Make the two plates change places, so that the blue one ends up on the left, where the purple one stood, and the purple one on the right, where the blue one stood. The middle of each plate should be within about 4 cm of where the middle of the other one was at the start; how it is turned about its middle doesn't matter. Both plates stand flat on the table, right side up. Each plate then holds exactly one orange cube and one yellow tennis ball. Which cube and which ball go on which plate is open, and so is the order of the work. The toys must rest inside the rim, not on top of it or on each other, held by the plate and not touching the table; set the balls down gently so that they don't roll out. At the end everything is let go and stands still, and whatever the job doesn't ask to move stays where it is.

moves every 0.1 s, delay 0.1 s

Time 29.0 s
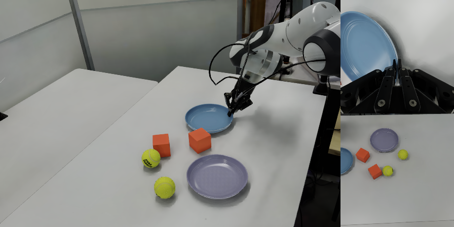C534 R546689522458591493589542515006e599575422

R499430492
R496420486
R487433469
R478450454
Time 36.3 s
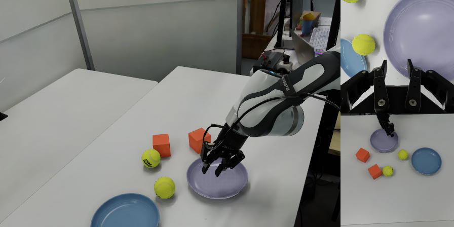C534 R519675425453588491587548513044e633557378

R576505528500499504500
R565508523501499503500
R545512514e518505484
R531514507e507502490
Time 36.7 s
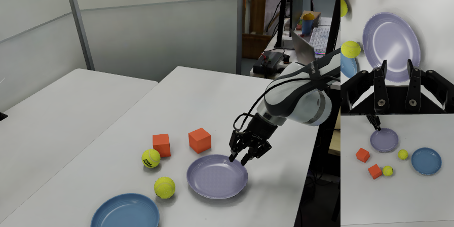C534 R537676435449585490585552512044e646559375

R518511502
R511508500
R508505500
R508504501
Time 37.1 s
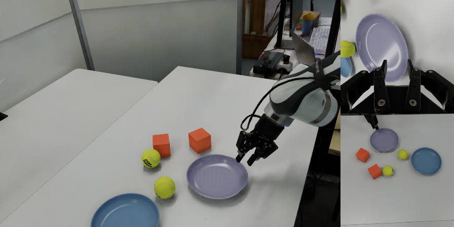C534 R543678436449585490584552514044e647559373

R508504501
R508504501
R508504501
R508504501
R507503501
R504502500
hold
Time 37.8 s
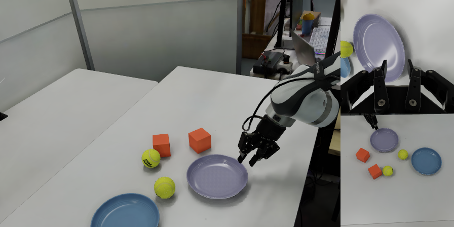C534 R545679437449585490584552514044e647559373

hold
R499498499
R499498499
R499498500
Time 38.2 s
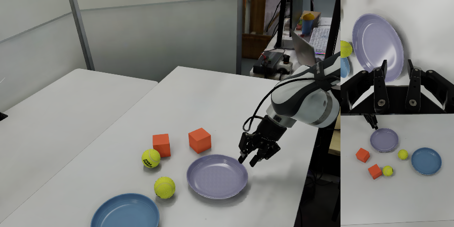C534 R545680437449585490584552514044e647559373

hold
hold
R497504501
R494509502
R493518502
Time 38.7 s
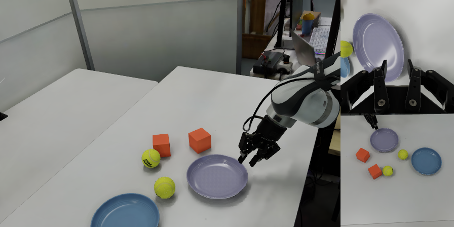C534 R545679437449585490584552514044e647559373

R491527501
R492529501
R494528503
R497522503
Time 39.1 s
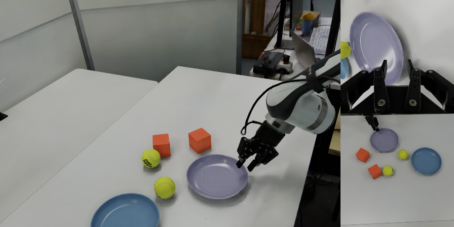C534 R544685436447584490583553513044e643558377

R498515504
R497508505501500499460
R496504506501500499460
R495502506501500499460
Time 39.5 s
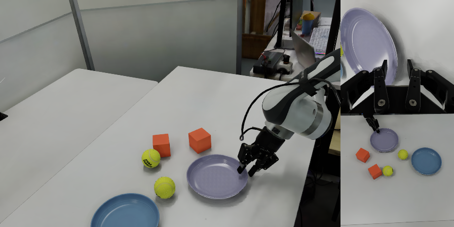C534 R544689435449585490584552513035e640558380

R495502506501500499474
R495502506501500499490
R496503505501500499495
R496503505501500499495
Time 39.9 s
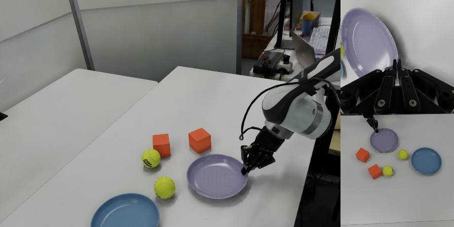C534 R544689435448585490584553514006e640558380

R496503505501500499495
R496503505
R496503505
R497503505
R498504504
R499504503
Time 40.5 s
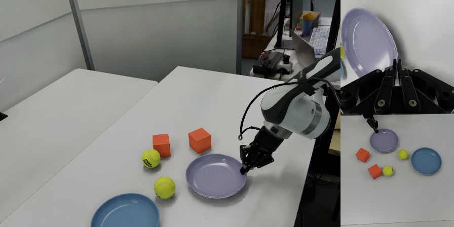C534 R543689436448585491584553514005e639558381

R501504502
R501503501
R502503501
R502503501
R502503501
R502503501
R502503501
R502503501
R502503501
R502503501
R502503501
R501496501
R501489501
R502468505
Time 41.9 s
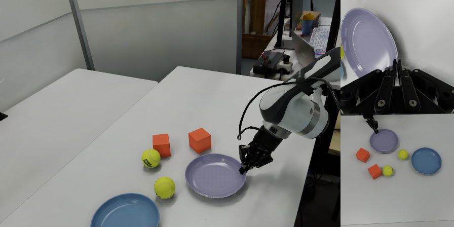C534 R543689436449585491584552515005e639558381

R502448509
R502432523
R502422536498502503495
R504429552498502503495
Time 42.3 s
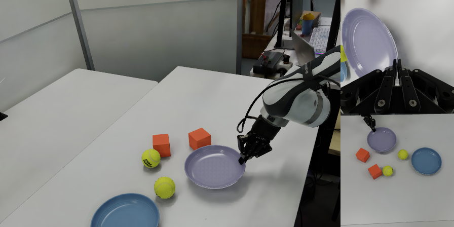C534 R543679442451587491585550516005e642558377

R506441564
R507459573
R506473579
R505486584498499497495
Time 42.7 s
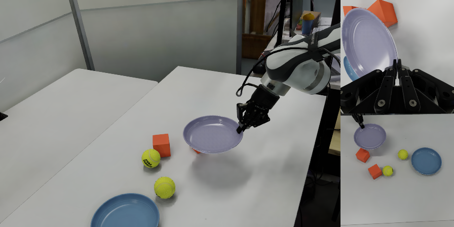C534 R544662461447584493583554513005e641558377

R503493587498498497495
R501496588498497498495
R498496589498497499495
R497500589498497500495
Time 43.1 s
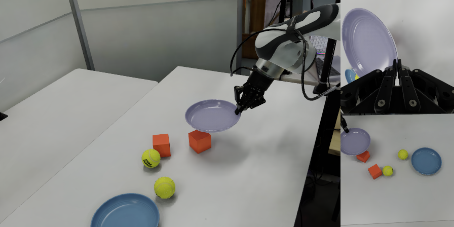C534 R546662486449586494585552512005e626558390

R497504589498497500495
R495519583498497501495
R494532577498497501495
R494545556498497501495
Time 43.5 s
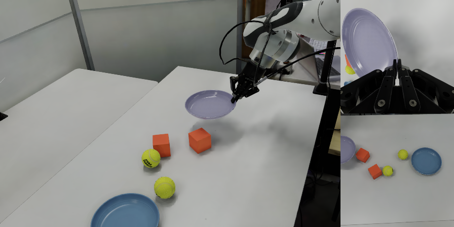C534 R547665508450586494585551513005e610563405

R493552539498497501495
R492544521498498502495
R491532510498498504495e494518524
R492515506499499505495e502510515
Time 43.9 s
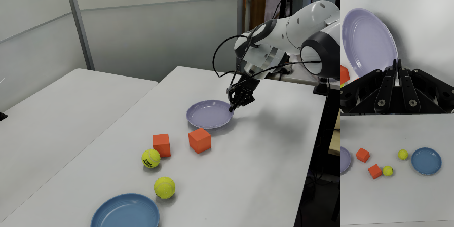C534 R547686522452588492587548514006e596575420

R494505504499500505494
R500500500500500500494
hold
hold
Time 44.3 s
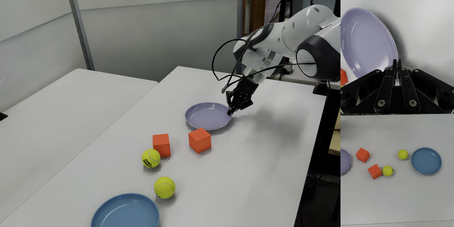C534 R546689523451587492585550514006e595577422

hold
R501498499500500499514
R501497499500500499510
R501497499500500499528
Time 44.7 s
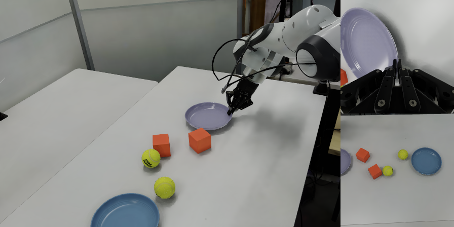C534 R546689523451587492586550514011e595577422

R500495499500500500518
R500491499500500501517
R501491498
R502491497
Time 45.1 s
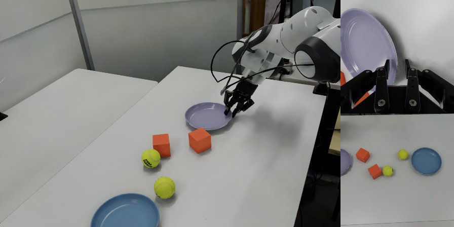C534 R545690524452587492586549514034e594578423

R502491497
R502491497
R502491497
R502491497
R501492497
R500492496
R501486496
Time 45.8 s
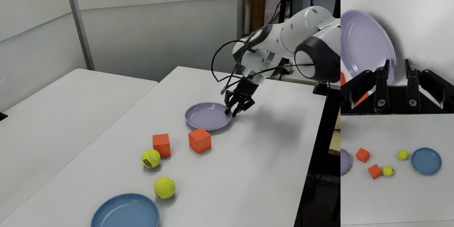C534 R546690524452587493586549514034e595577423

R503480496
R506465494
R508452492499499500500
R496448476499497497509
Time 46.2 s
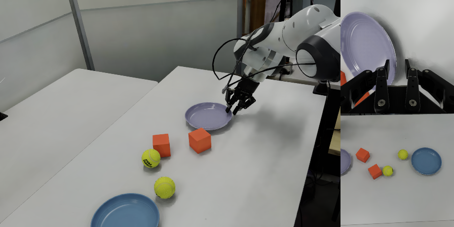C534 R547687525452587494586549515034e596576421

R483448462499495494509
R464460443502491486532
R451471429504487479524
R443483423507483474540
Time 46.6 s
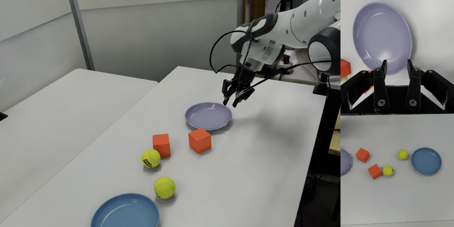C534 R545675519458590493588543521044e598571415

R441490423509482471531
R445495429509484474521
R449498435509486477508
R459501446506491484500
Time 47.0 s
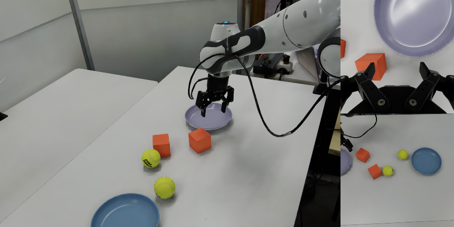C534 R524672494490599496589511545088e595567402

R467501456503496490500
R481502471501500494500
R491504483500502496500
R498502492500503497500
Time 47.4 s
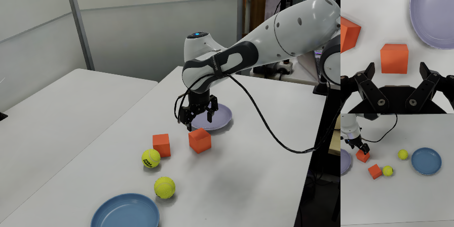C534 R512674480500600500585500552089e591567398

R501500496500503498500
R502498497
R501497497
R501497497
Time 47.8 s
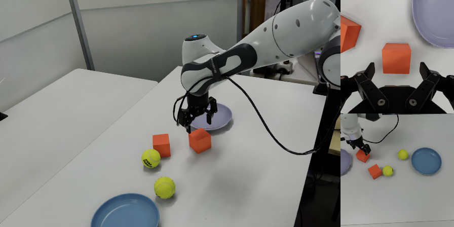C534 R512675479500600500586499551089e591567397

R501497497
R501497497
R501497497
R501497497
R501497497
R501497497
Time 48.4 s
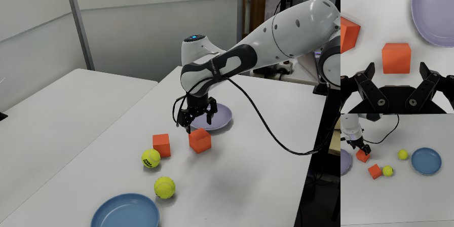C534 R511675479501600501587498550089e591567397

R502496498
R502496499
R502497500
R501498500
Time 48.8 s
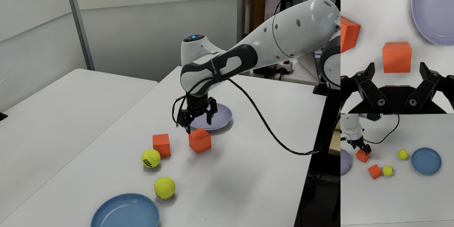C534 R512674479502600501587498550089e591567397

R501498499
R501498499
R501498499
R501498500
R501498500
R501498500
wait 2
R501504499
R501509499
R501521499
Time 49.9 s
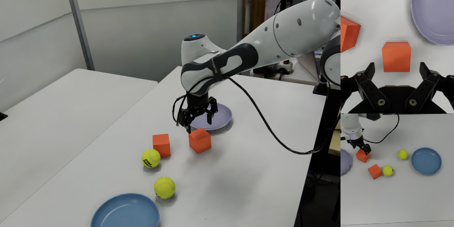C534 R512674478502600500587498549089e591567397

R501532500
R499537502
R497538504
R495532504
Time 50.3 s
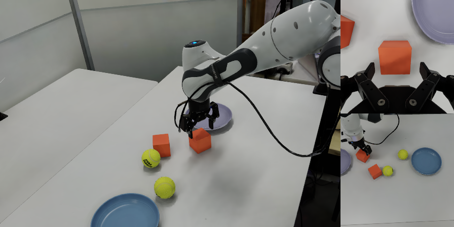C534 R513679477503600500587497549089e590567398

R494526504
R494517504500499503460
R494511503499499503460
R494507503499499503460
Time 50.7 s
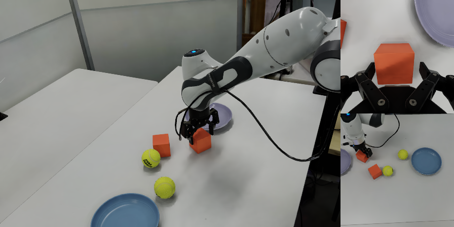C534 R514686478505600500587496549079e587569399

R494506503500499503460
R494506503500498503460
R494506503500498503460
R494506503500498503460
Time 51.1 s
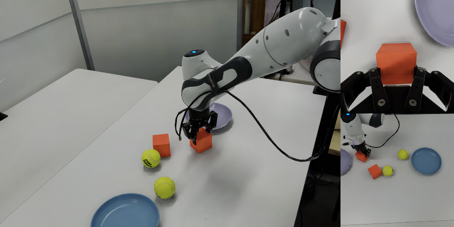C534 R514686477504600500587496549057e587569399

R494506503500498503490
R494506503500498503490
R496506503
R498506503
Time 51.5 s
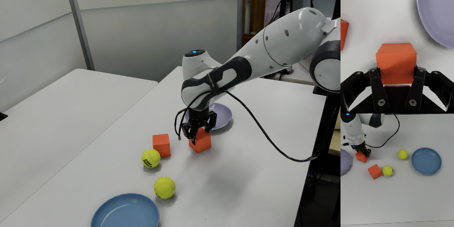C534 R512687478503600500587498550057e587570399

R499505502
R499505502
R499505502
R500505502
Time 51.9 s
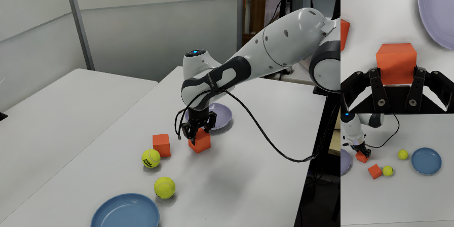C534 R512687478502600500586499550057e587570399

R500505502
R500505502
R500505501
R500505501
R500498501
R500492501
R500475501
R500459501
R504450512
R509447522
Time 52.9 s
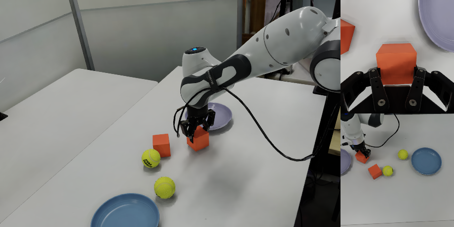C534 R510683479500600500586500551057e588569399

R517457545
R522470564
R524485579500500497490
R521496587499500497490
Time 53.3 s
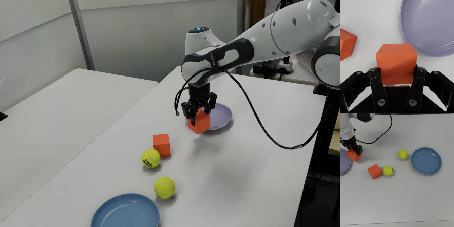C534 R513672488499600501586501550057e590569401

R516506585499500496490
R511512582499500496490
R505518566499500496490
R500521552499499497490
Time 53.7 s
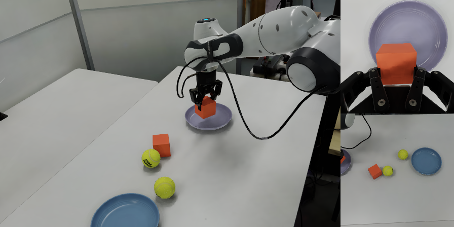C534 R522673516499600500587501549057e583579414

R496521532499499497490
R494519517
R493513507
R493508502
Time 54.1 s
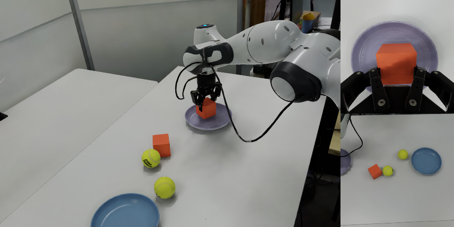C534 R523683526501600500587499550057e579588422

R494503502
R495502501
R496503502
R495504502
R495504502
R495504502
R495504502
R495504502
R495504502
R495504502
R495504502
R495504502
R496504502500500500528
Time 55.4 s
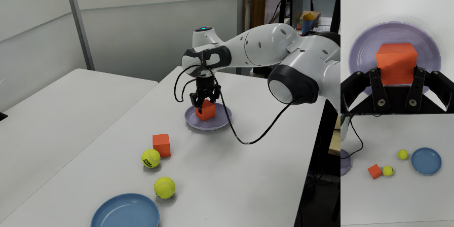C534 R522685526501600500587499550057e578590423

R496504502500500500529
R496504502500500500529
R496503502500500499521
R496498502500500499508
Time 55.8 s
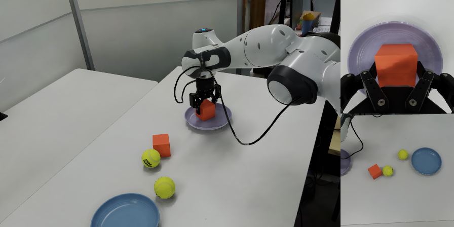C534 R522687526501600500587499550081e577591423

R496494502
R497493502
R498493502
R498493502
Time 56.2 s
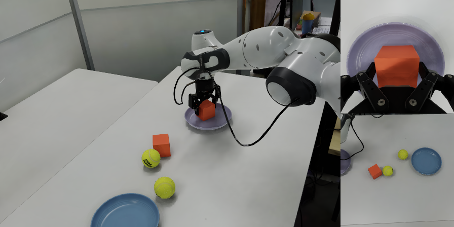C534 R521687527501600500586499550085e577591423

R498493501
R498493501
R498493501
R498487501
R498481501
R498466500
R499453498
R492449486
R485450475499503499500
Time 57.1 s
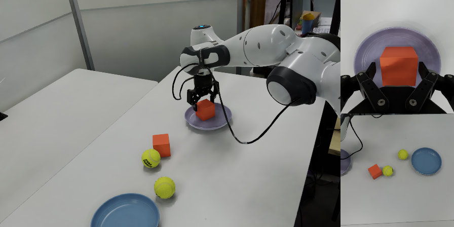C534 R519681527500600500586500551085e577591423

R471460457500509498500
R459470441500514497500
R452480429500520496500
R452487423500525495500
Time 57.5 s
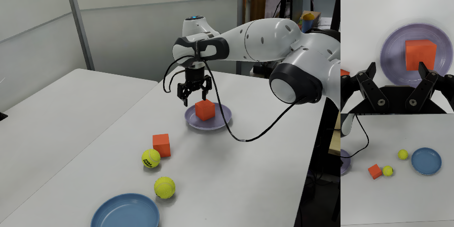C534 R508672517497600500589503545085e577587418

R455491424500528495500
R458493427500529495500
R461495433501526495500
R463497437501523496500
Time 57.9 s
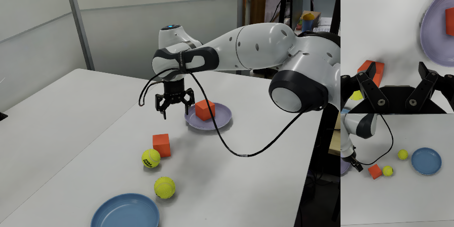C534 R489671494498600498597502523085e572585408

R470499447502517496500e495495479
R476502457502512496500e495497483
R487504473502508497500
R495506485502506497500
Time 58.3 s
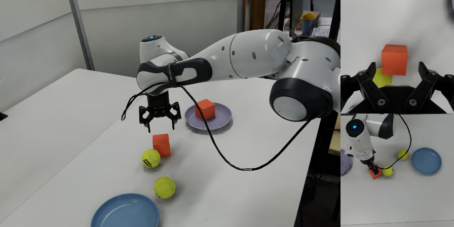C534 R476673477499600497599501510085e569586402

R502503495503505497500
R505500499503504497500
R505497499503504497500
R505495499503503497500
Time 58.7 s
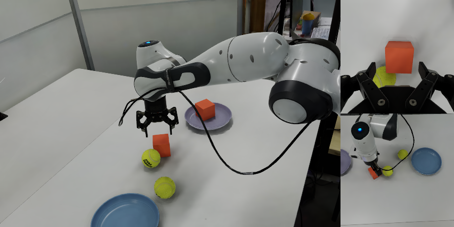C534 R475676474499600497600501508085e568586401

R505494499503503497500
R505494499503503497500
R505494499503503497500
R505494499503503497500
R505494499503503497500
R504494498502502498500
R503494497
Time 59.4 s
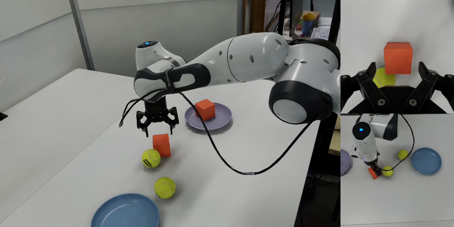C534 R475676475501600499600499507085e568586401

R503495498
R504496499
R504496499
R504497499
R504497499
R504497499
R504497499
R504497499
R504497499
R504497499
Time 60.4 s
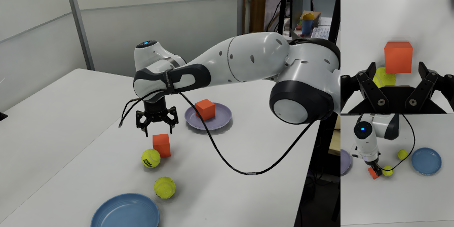C534 R475675475501600500600499506085e568586401

R504498498
R503499498
R502500499
R501501499
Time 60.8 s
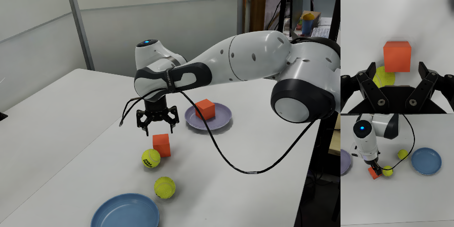C534 R476674474501600500600499506085e568585401

hold
R499506500
R498511501
R498522501500499500500
R497533501500498500500
R495537502
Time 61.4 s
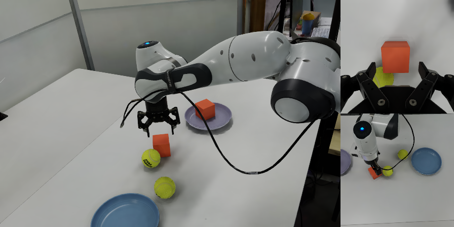C534 R477676474502600499600498505085e568585401

R493537502
R494530501
R496523500500497502500
R496515499499497502460
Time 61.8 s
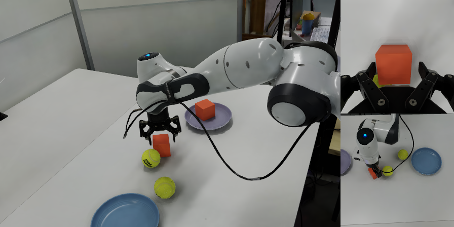C534 R477685474503600500600497505085e566587401

R495509499499497502460
R494505500499497502460
R493504500499497502460
R493504501499497502460
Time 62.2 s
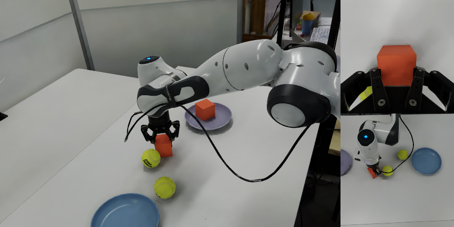C534 R478687474504600500600496505054e566588401

R493504501499497502460
R493504501499497502460
R493504501499497502490
R493504501499497502490
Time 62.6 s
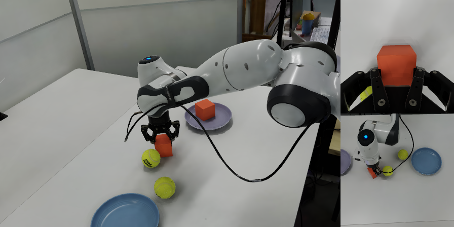C534 R478687474504600500600496506054e566588401

R494504501499498502490
R494504501
R495504501
R496503501
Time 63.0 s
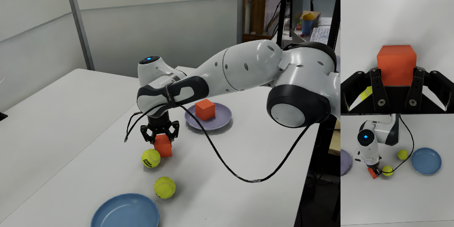C534 R477688474503600500600497508054e566588401

R496503501
R496503501
R496503501
R496503501
R497502501
R497502502
R498502502
